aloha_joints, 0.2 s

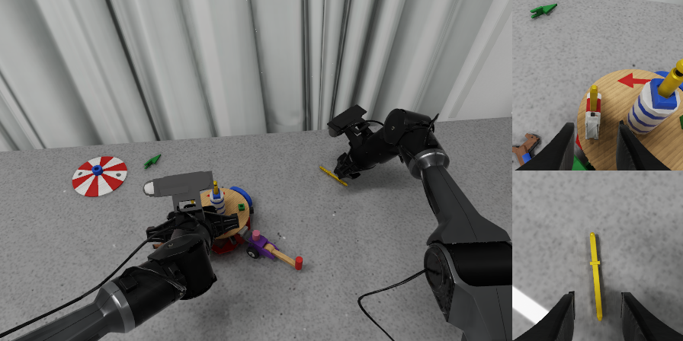R joints -4 120 -111 18 64 -46, 518 -280 52, 37 24 -90, 57 -82 1, 31. L joints -52 102 -83 53 54 -83, 386 41 109, 76 5 -64, 8 -100 1, 27. Camera 2 -30 654, 66 -7 -75, -10 -99 0
[-0.909, 1.772, -1.445, 0.926, 0.938, -1.450, 0.27, -0.071, 2.103, -1.931, 0.320, 1.123, -0.809, 0.31]

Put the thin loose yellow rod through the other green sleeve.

[-0.909, 1.772, -1.445, 0.926, 0.938, -1.450, 0.27, -0.071, 2.103, -1.924, 0.320, 1.121, -0.808, 0.31]
